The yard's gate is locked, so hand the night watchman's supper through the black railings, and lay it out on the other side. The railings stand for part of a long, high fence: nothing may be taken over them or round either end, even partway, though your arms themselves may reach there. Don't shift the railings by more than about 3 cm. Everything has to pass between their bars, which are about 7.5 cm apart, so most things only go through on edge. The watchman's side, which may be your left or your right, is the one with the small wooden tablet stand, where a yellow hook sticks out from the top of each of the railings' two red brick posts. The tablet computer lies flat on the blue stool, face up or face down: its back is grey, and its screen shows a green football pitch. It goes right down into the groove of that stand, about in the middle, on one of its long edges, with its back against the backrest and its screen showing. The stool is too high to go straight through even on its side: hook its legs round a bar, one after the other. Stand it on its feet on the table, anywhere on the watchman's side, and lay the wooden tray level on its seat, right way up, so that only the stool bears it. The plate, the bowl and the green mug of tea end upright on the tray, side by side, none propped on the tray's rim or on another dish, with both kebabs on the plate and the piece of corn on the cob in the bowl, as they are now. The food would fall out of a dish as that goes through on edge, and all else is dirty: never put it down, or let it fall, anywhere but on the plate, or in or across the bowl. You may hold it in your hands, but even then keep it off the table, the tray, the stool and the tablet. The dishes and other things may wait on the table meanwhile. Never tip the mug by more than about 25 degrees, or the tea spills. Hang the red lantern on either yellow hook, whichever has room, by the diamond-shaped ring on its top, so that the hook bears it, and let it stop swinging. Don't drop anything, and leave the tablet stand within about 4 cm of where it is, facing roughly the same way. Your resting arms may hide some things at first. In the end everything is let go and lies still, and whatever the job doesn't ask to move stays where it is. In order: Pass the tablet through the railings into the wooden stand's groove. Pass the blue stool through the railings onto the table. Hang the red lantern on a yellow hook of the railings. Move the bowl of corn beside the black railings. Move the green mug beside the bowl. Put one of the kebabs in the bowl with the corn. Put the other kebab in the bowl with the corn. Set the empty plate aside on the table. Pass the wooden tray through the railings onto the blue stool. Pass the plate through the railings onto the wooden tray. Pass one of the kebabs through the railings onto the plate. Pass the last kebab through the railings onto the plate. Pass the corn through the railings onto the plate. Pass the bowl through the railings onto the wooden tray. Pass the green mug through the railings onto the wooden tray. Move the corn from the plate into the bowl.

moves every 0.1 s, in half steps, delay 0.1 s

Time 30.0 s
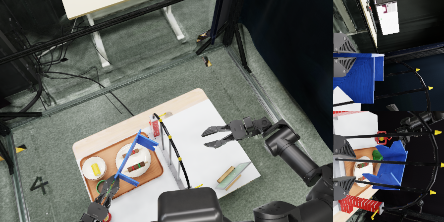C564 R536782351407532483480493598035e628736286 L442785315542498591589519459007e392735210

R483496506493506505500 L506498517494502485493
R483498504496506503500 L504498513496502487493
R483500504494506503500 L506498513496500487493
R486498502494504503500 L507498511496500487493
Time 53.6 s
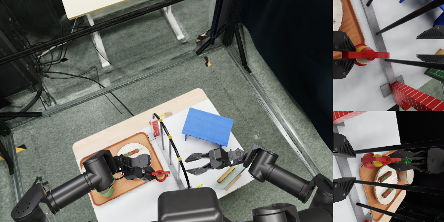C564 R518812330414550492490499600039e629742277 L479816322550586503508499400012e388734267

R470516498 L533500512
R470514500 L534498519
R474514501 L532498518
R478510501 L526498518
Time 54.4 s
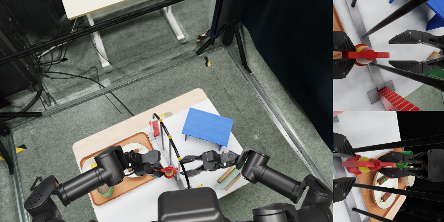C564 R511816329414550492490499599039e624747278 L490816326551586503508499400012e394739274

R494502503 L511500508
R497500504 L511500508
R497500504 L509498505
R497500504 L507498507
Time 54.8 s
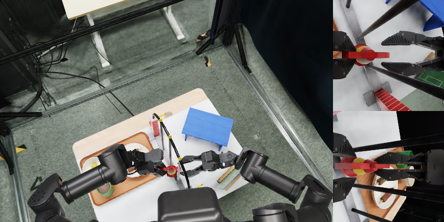C564 R510817329414550492490500599039e624748278 L492816327551586503508499400012e396741276

L507500507
R498500502500502500461 L505500505
R498500502500502500461
R498500500500500500469
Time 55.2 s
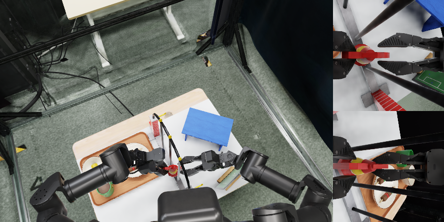C564 R510817329414550492491499600022e624748278 L494816328551586503508499400012e397741277

R500500502500500500488
R500500502500500500489
R500500502500500500489
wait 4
L500500500498500500522
L500498500498500500522
L498498502498500500520
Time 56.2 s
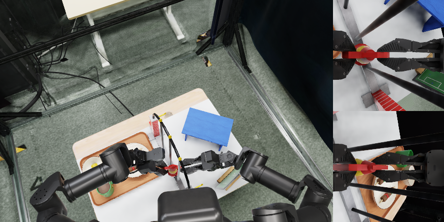C564 R510817329414551492491500600012e623748278 L494816328551586503508499400019e397741277

R496496499 L498500502500500500509
R498496500 L494490503
R498496500 L488482502
L477466503
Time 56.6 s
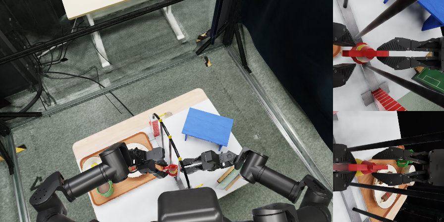C564 R510817329414551492491500600012e623748278 L493815328551586502507498400033e397740277

L471456502
L475460505
L479472505
R515500508 L476482501500506500495
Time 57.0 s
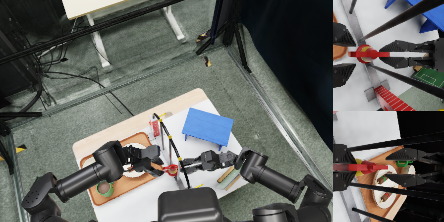C564 R510817329414550492491500600012e624748278 L489808328551586502507498400033e393736275

R532500514 L470486500502510498495
R555502525 L452494500501520496495
R563502528 L436502496499528494500
R569504531 L423510502499528496500
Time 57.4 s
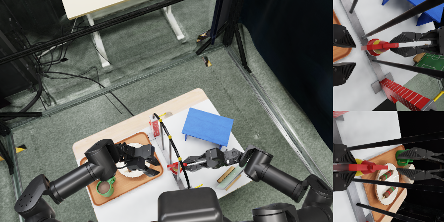C564 R516816332414550492490499600012e625746278 L483804326554584495494498400029e390733273

R569504531 L421512502498526498500
R546502534496510499490 L423512504498526498500
R523498537494518499490 L423514506498526500500
R491490537490526501490 L423516506500524502500
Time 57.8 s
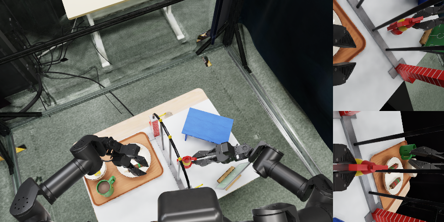C564 R527816339413550495495501600012e627744278 L468806326553583482472497404029e388730271

R471482539488532500490 L429514507502522502500
R457474535490534503490 L427512507501522504500
R457470535490534503490 L427512507501520504500
R461470537492534503490 L429512507503518506500e507512505
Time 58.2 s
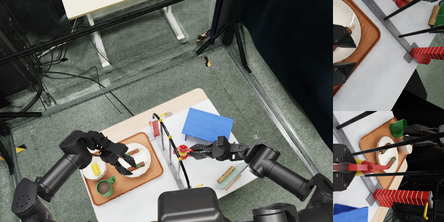C564 R521812348414550513519509598012e627744278 L454808326548584473456497410029e389731272

R458466541496534503490 L427512505505518509500e505510505
R462466543497534504490e483526492 L431510503507518507500
R466466546500536502490e477532493 L427510503507516509500
R473468551502534500490 L427506505509514509500
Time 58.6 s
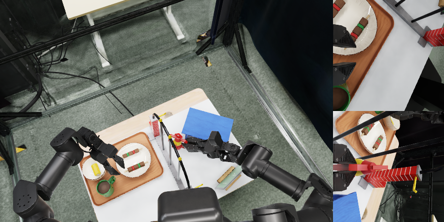C564 R515806359420550533544512589012e625747278 L439810326539587470443497418029e390731273

R475470549504530501490 L427506503511514509500
R479474552504528499490 L425506500513512512500
R481476550504526497490 L425504500515510512500
R482480546506522497490 L428500499517508512500
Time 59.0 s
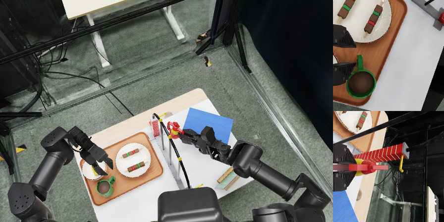C564 R511802369431550552564509577012e619752279 L425811326529592474435499424029e389729272

R482482544506520497490 L428500497519508513500
R485490540504518497490 L436498496519508511500
R485492536504516497490 L442498494519508509500
R486496532503514494490 L446500493517506508500
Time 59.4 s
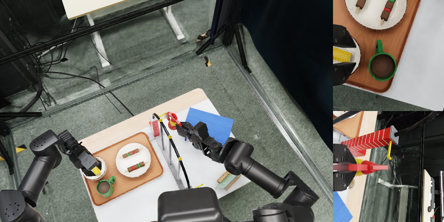C564 R509799378441550563574504567012e612757281 L412811326520597485430503428029e385725266

R484500528503512494490 L451500490517504506500
R481500520503510496490 L457500490517504506500
R482502512502508498490 L461500489515504506500
R487502506 L479502491508502503500
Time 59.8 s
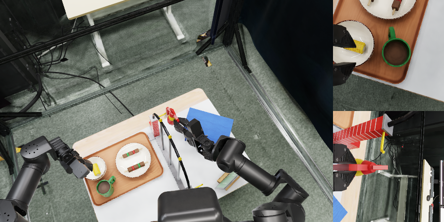C564 R507799383448550569580500560012e606760284 L402811325514599497428508432029e381721259

R490504503 L481502491506502503500
R492504501500502500490 L481504493510502503500
R490504499e483512494 L479502491510502503500
R494504499e487510494 L485504492506502501500
